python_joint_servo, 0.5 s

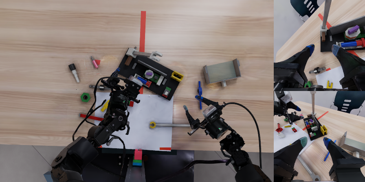R joints -1 53 -44 69 36 23 31, 269 -170 102, 67 65 -36, 66 -74 -9, 48. L joints -15 -18 51 71 -1 22 23, 364 70 70, 84 -10 -53, -39 -78 -48, 53. Camera 222 20 1209, 7 0 -100, 4 -100 0
right.servo_j([-0.011, 0.927, -0.773, 1.210, 0.621, 0.396, 0.549])
right.gripper.move(0.048)
left.servo_j([-0.263, -0.306, 0.894, 1.235, -0.009, 0.392, 0.398])
left.gripper.move(0.053)

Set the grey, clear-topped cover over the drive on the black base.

right.servo_j([0.054, 1.020, -0.720, 1.400, 0.885, 0.316, 0.016])
left.servo_j([-0.083, -0.546, 0.818, 1.392, -0.216, 0.206, -0.010])
left.gripper.move(0.070)
